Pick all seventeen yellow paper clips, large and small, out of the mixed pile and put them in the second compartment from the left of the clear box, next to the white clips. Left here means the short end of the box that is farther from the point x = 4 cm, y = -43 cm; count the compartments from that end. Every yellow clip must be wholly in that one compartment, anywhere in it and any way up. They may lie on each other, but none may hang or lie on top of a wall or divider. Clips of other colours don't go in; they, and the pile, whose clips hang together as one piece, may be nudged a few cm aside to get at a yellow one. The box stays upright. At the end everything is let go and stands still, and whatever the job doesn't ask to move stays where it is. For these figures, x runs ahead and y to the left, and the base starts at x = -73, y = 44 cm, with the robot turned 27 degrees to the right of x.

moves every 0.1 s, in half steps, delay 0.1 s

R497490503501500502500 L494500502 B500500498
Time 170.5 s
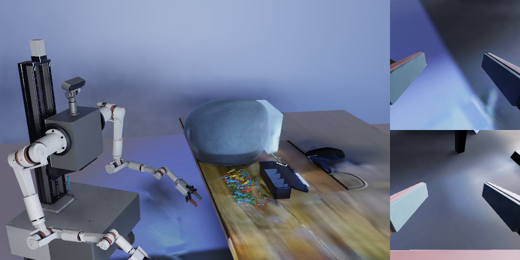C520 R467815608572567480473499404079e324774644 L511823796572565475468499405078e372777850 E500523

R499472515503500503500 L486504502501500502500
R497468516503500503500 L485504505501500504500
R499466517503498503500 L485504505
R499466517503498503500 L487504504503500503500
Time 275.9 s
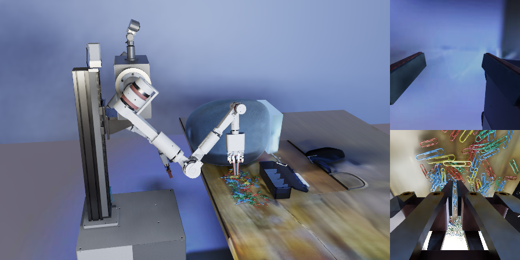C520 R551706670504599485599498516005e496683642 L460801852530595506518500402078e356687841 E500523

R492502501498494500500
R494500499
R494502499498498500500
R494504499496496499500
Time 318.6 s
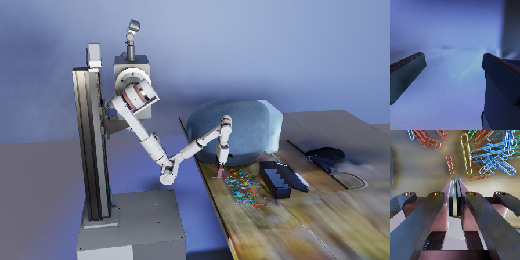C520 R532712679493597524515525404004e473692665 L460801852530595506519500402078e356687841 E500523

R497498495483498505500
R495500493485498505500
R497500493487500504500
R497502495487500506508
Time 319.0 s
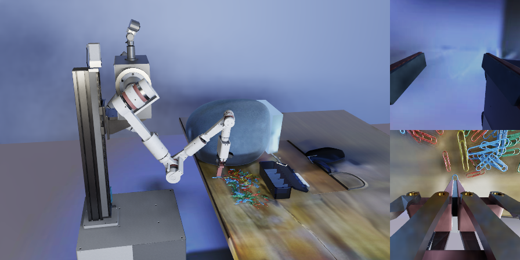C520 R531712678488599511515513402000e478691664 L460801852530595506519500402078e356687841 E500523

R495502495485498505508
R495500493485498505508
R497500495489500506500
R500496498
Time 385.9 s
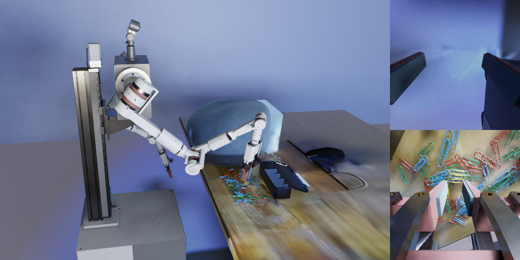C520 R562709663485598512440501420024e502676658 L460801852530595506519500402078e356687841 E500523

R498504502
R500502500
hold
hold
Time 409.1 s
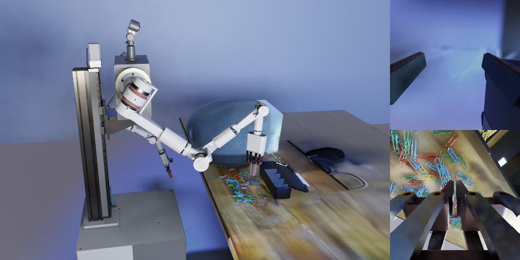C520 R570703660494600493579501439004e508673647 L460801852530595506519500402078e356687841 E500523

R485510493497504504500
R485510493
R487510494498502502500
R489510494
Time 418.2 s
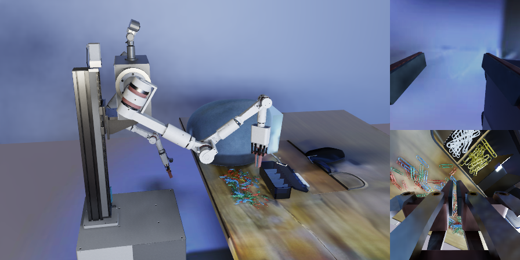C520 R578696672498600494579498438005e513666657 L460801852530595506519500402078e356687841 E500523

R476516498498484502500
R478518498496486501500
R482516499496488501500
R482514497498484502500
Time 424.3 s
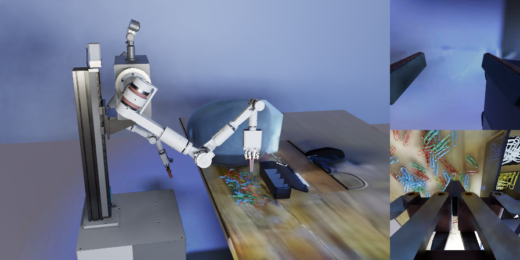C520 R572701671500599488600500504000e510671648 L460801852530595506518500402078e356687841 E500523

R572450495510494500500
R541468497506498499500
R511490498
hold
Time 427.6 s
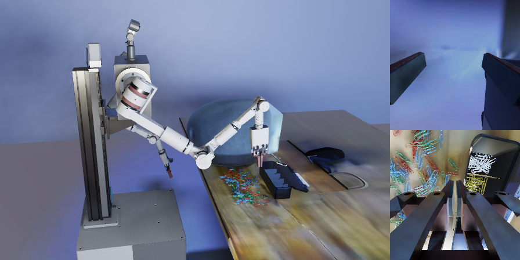C520 R579696671508600504596491527004e510671645 L460801852530595506519500402078e356687841 E500523

R476512500503490494500
R478510500503490496500
R478512500501490496500
R480514500503488494500
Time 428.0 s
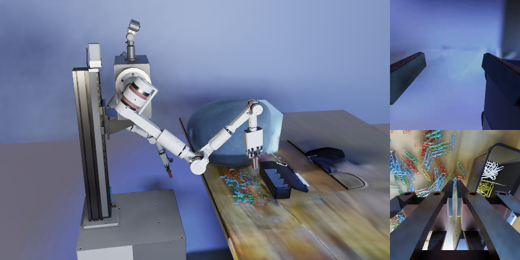C520 R575698672511599507594487533004e505675643 L460801852530595506519500402078e356687841 E500523

R478518500503486492500
R478518500503488492500
R478516500503490494500
R480514498503488494500
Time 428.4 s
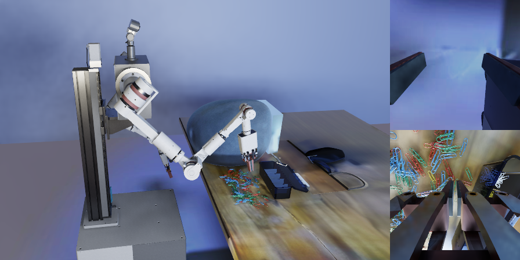C520 R570702672515598511589481542004e498681639 L460801852530595506519500402078e356687841 E500523

R482514499503486494500
R484512497503486492500
R486510497503488494500
R488510498503490496500
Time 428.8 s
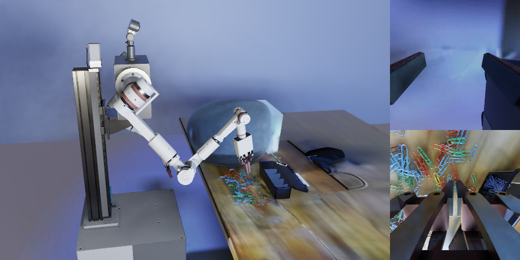C520 R566705672519597516583476551004e492685636 L460801852530595506519500402078e356687841 E500523

R490508500503488494500
R488508500503488492500
R490508498503488494500
R490508498503490496500
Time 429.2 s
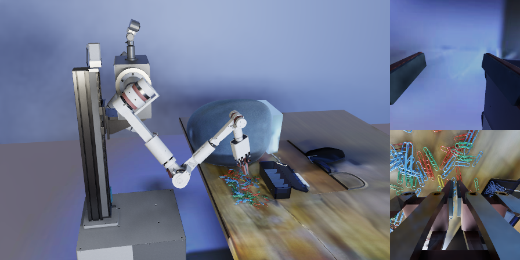C520 R564706672522596520576471558004e487688633 L460801852530595506519500402078e356687841 E500523

R492506499503490494500
R494504499501492496500
R494504499501492496500
R496504499503488494500
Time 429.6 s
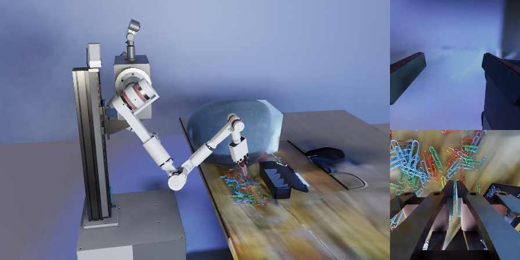C520 R562707672523594523571467563004e483689630 L460801852530595506519500402078e356687841 E500523

R494506497503488494500
R494506497503488492500
R494506499503490494500
R496508497
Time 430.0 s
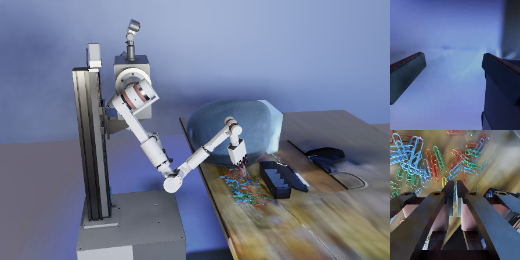C520 R562708672526593528563462568004e480691627 L460801852530595506519500402078e356687841 E500523

R498508498500496500500
R498506500
R500508500
R500506500
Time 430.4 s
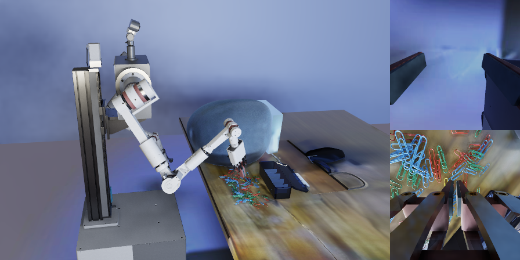C520 R561710672526592529561461570004e478691626 L460801852530595506519500402078e356687841 E500523

hold
hold
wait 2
R500502500500496500500
R500506500
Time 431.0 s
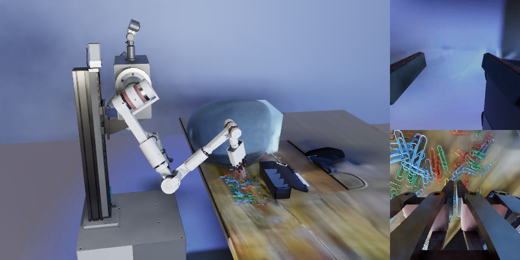C520 R561710672526592529560461570004e477691626 L460801852530595506519500402078e356687841 E500523

R502508498500498500500
R500510498500496500500
R500508500
R500504500500496500500
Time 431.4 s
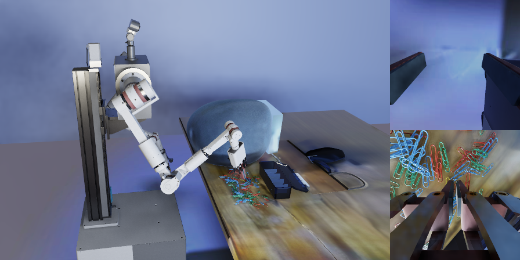C520 R562712672525592530559461571004e477692625 L460801852530595506519500402078e356687841 E500523

hold
hold
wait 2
R502500500
R506500503
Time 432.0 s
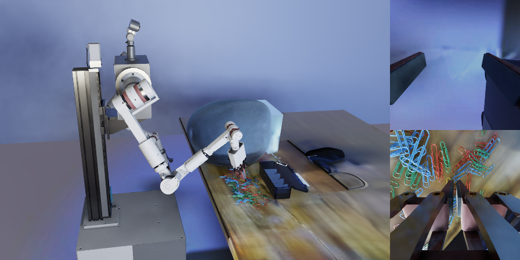C520 R562712672525592530558461572004e477692625 L460801852530595506519500402078e356687841 E500523

R497500504500504500500
R491498506500508500500
R493500505500520500500
R498500502500532500500
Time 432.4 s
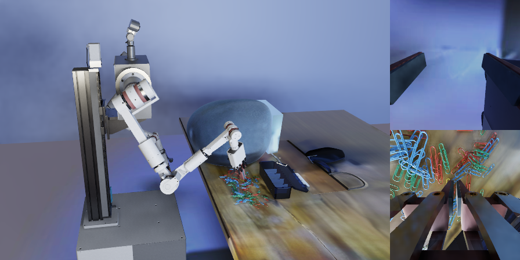C520 R561713672526592528562461569004e476692626 L460801852530595506519500402078e356687841 E500523

R498498502500536500500
R498498502502536500500
R498500500500536500500
R496500499500536500500
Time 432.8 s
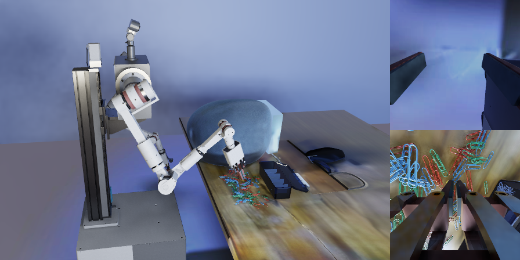C520 R561713672533592520578461549004e472694632 L460801852530595506519500402078e356687841 E500523

R496500497500536500500
R496500497500536500500
R501500494500534500500
R501500492500532500500e499500514
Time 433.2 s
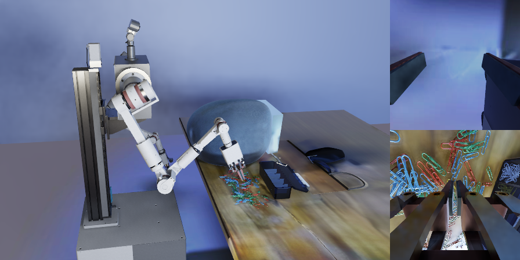C520 R560713670538592509589461524004e470696638 L460801852530595506519500402078e356687841 E500523

R501498496500520500500e501500504
R501498496500508500500
R501500494500506500500
R501500492500506500500
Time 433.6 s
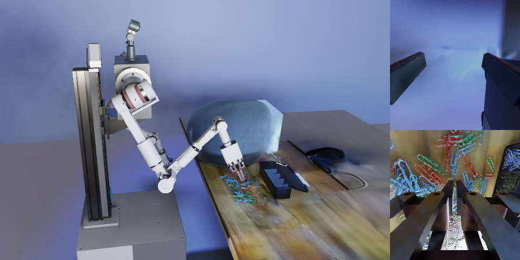C520 R560713669539592504591461513004e469696639 L460801852530595506519500402078e356687841 E500523

R501500492500508500500
R501500492500508500500
R501498492500508500500
R499498492500510500500
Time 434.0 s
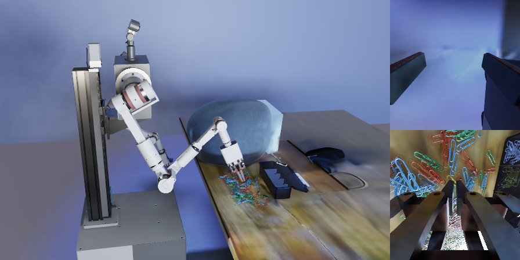C520 R561713667539592502592461507004e469696640 L460801852530595506519500402078e356687841 E500523

R499500492500512500500
R499500494502512500500
R499498494502518500500
R499496492500528500500
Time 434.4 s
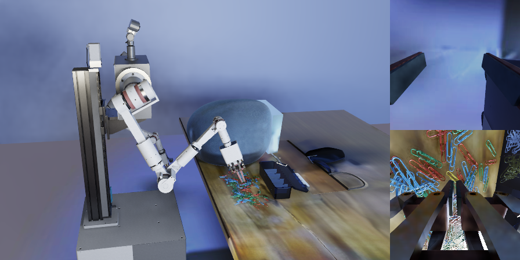C520 R560713665539592498592461497004e469696642 L460801852530595506519500402078e356687841 E500523

R500498498500516500500
hold
hold
hold
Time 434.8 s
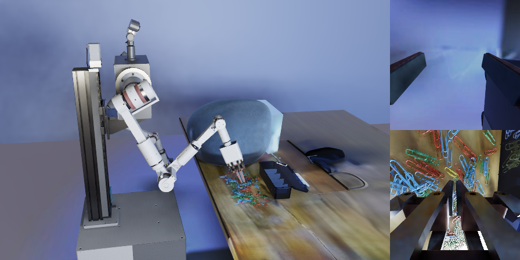C520 R560713664538592494591461487004e469696644 L460801852530595506519500402078e356687841 E500523

hold
R500492500
R500486500
R501492504502486500500
R501498506504470503500
R503498505506466503500
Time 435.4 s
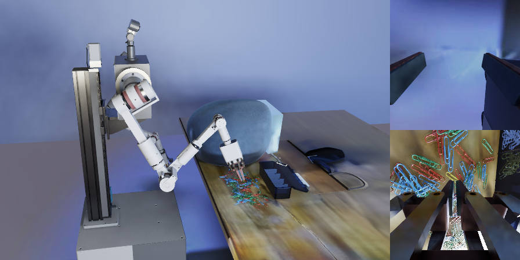C520 R560711666538593498592462492004e471696644 L460801852530595506519500402078e356687841 E500523

R503498505506466503500
R502500502505468505500
R504500503505468505500
R504498503506466503500
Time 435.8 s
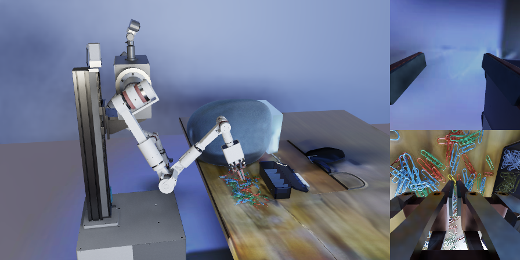C520 R560711667533593513592465519004e473695637 L460801852530595506519500402078e356687841 E500523

R504498503506468503500
R503500505506468503500
R503498505504466503500e523486466
R503498505503466505500e527484466
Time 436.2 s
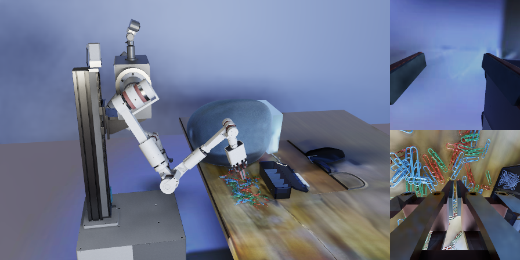C520 R561711669526593525584465541004e476693632 L460801852530595506519500402078e356687841 E500523

R506500503506468503500
R505498505506468503500
R503498505505466505500
R505498505506466503500
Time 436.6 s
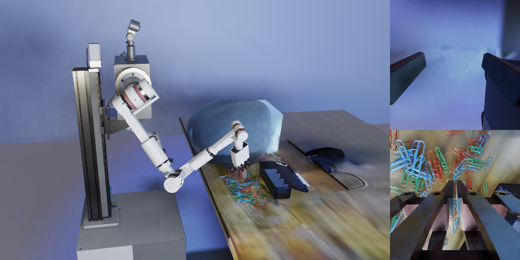C520 R561711670515593534572466561004e482689627 L460801852530595506519500402078e356687841 E500523

R505498505506466503500
R502502502502482502500
R502506498
R500508500
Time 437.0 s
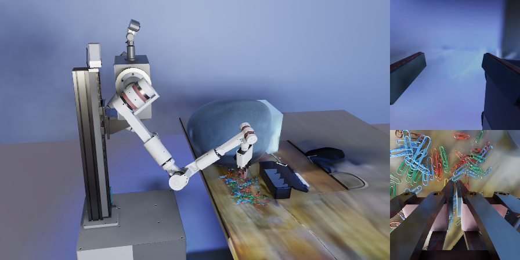C520 R562711671507592539560465572004e487686625 L460801852530595506519500402078e356687841 E500523

R500504500
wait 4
R498500498
R497498495500502500500
R498502500
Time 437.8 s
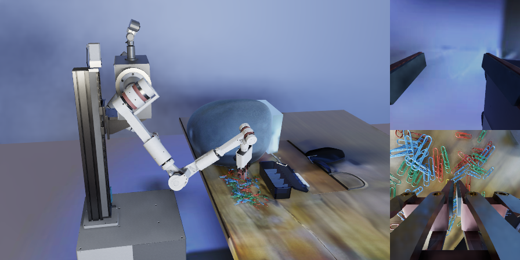C520 R562712671507592538560466572004e486687625 L460801852530595506519500402078e356687841 E500523

R500506502
R498504502
hold
hold
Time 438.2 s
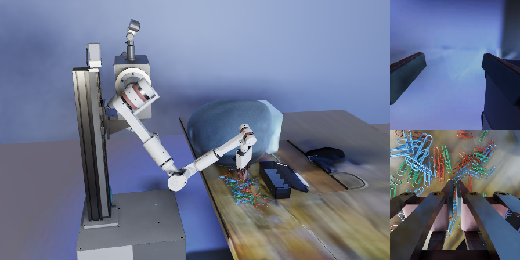C520 R561713671507592538560465572004e485687625 L460801852530595506519500402078e356687841 E500523

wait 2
R500500502
R497500504
R495498505502504500500
R495498507502506500500
R495500505500504500500
R498500502500518500500
R498500502500532502500
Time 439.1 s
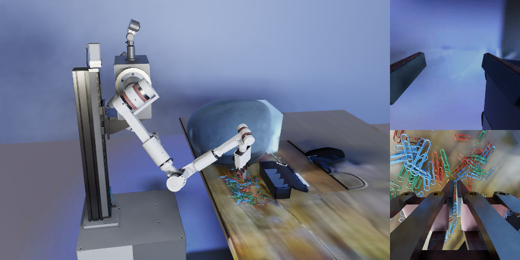C520 R561713672508592539563465570004e484688625 L460801852530595506519500402078e356687841 E500523

R496498501500536500500
R496498499500536500500
R496500499500520500500
hold
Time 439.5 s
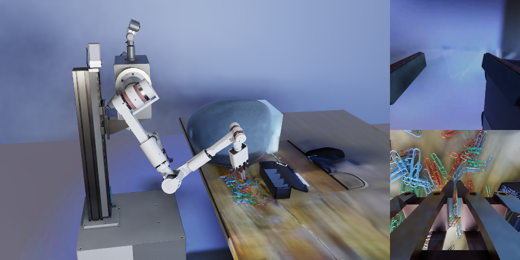C520 R560713672518592534580466550004e479691629 L460801852530595506519500402078e356687841 E500523

hold
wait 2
R498500502500508500500
R498500502502516500500
R496500499502524500500
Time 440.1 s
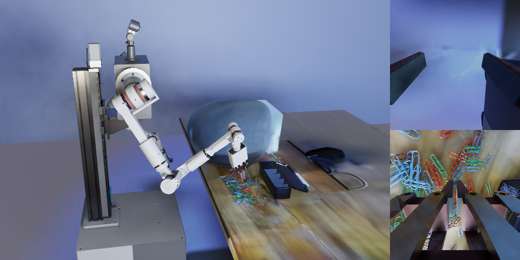C520 R560713672520592534582465545004e477692630 L460801852530595506519500402078e356687841 E500523

R497498495500530500500
R499498492500532500500
R500500490500534500500
R500500490500528500500
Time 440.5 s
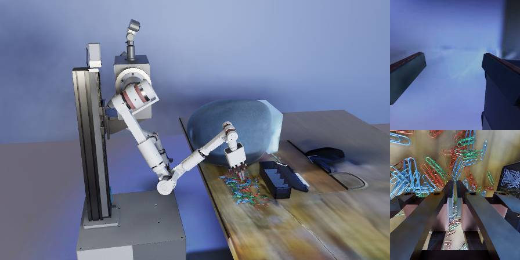C520 R560713670527592529590465528004e473694633 L460801852530595506519500402078e356687841 E500523

R501500492500518500500
R501500492500514500500
R501498494500510500500
R501498494500510500500
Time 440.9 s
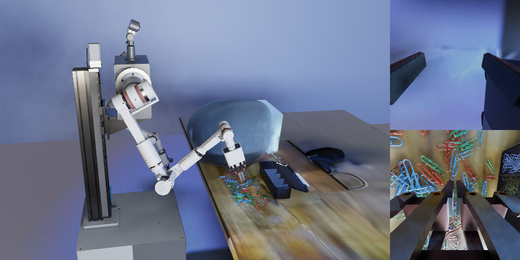C520 R560713668531592524593465512004e470695636 L460801852530595506519500402078e356687841 E500523

R499500492500512500500
R499500492500512500500
R499500492500512500500
R499500494500508500500
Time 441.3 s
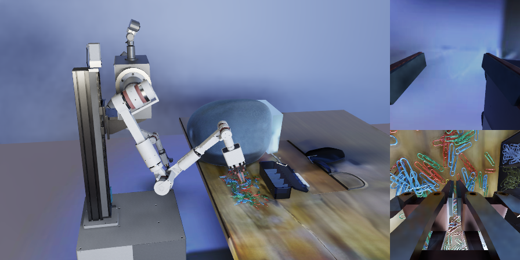C520 R560713666533592521594465503004e469696637 L460801852530595506519500402078e356687841 E500523

R499498494500510500500
R499498492500514500500
R499500494500514500500e492502497
R499500492500514500500e492502497
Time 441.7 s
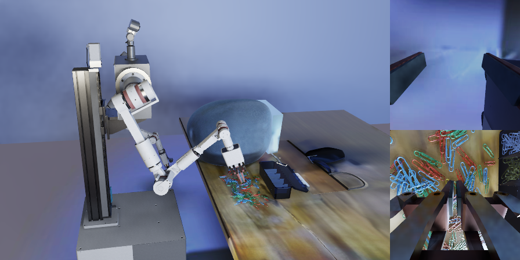C520 R560713665535592518594466494004e468696638 L460801852530595506519500402078e356687841 E500523

R499500494500510500500
hold
hold
hold
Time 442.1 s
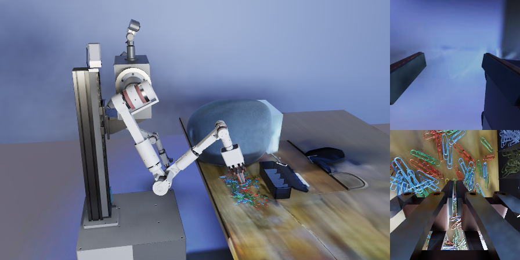C520 R560713664536592516593465489004e468696638 L460801852530595506519500402078e356687841 E500523

hold
R501500496
R501500494
R501494496
R500488498
R498490500504496513500
R494496497507492526500
R501494496507490528500
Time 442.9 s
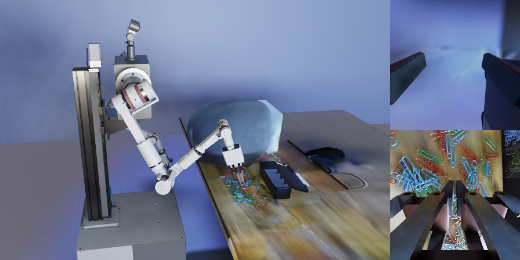C520 R559712663531594517595471489004e471695638 L460801852530595506519500402078e356687841 E500523

R501494496507490528500
R499494496509490528500
R499494496509490528500
R503496496505496515500
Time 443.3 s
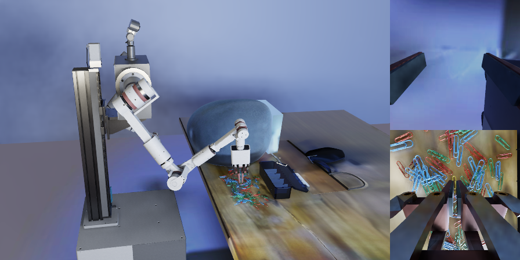C520 R557712662508597525600493496004e485689637 L460801852530595506519500402078e356687841 E500523

R504496499
hold
hold
hold
R501500504500498500496
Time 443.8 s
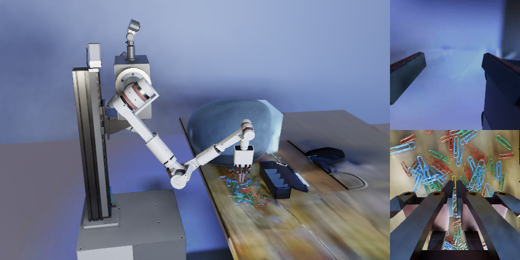C520 R558711662501596527600500498004e489687637 L460801852530595506519500402078e356687841 E500523

R501500508500494500500
R499502508500492500500
R499502508500494500500
R499502508500498500507
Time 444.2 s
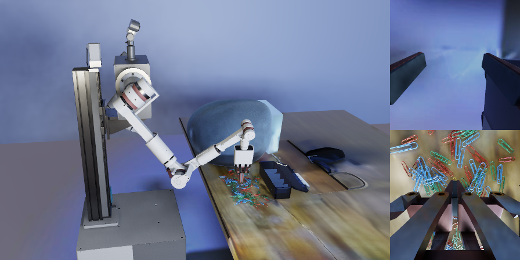C520 R557712663500596527600500501000e489687637 L460801852530595506519500402078e356687841 E500523

R501504506500500500507
R499502504500500500507
R500504502
R500506502
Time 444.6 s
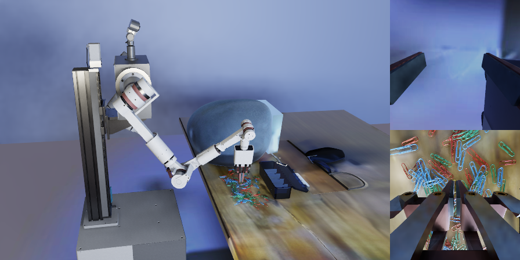C520 R557712664500596527600500502003e489687637 L460801852530595506519500402078e356687841 E500523

R500508502
R500508502
hold
hold
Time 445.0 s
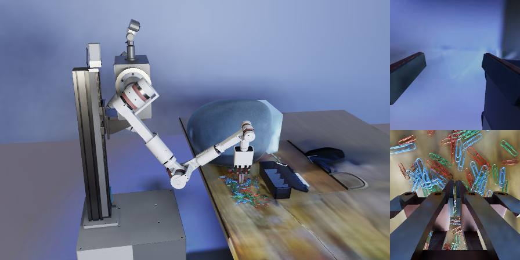C520 R557713664500596528600500502003e488687638 L460801852530595506519500402078e356687841 E500523

hold
hold
R500500500500500500496
hold
hold
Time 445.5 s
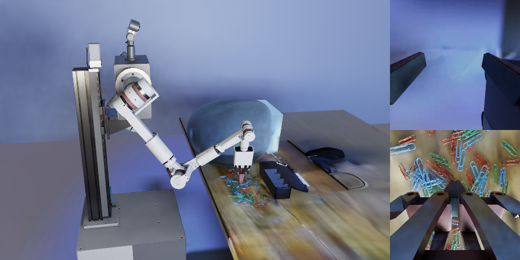C520 R557713664500596528600500502000e488687638 L460801852530595506519500402078e356687841 E500523

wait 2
R500492500
R500482500
R501472486
R501464472
R504478480
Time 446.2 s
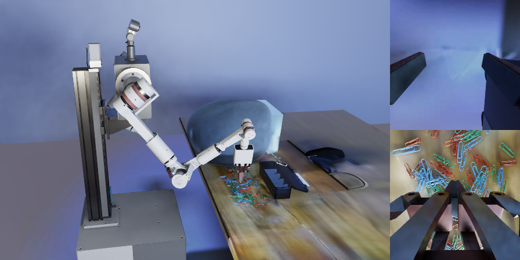C520 R557710663499596527600501502000e490686637 L460801852530595506519500402078e356687841 E500523

R503494494
hold
hold
R511494504
R521490506500498500500
